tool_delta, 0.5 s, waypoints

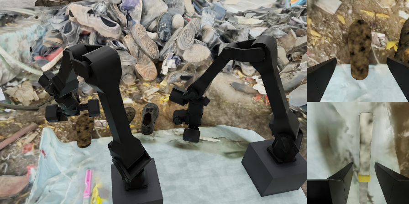R 165 704 624, 3 100 -1, 26 1 97, 36. L -294 601 623, -6 90 43, 98 -2 19, 86. Camera 721, 0 64 77, 100 0 0

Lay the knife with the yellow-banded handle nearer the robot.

R500500485500500500515 L500500500500500500499
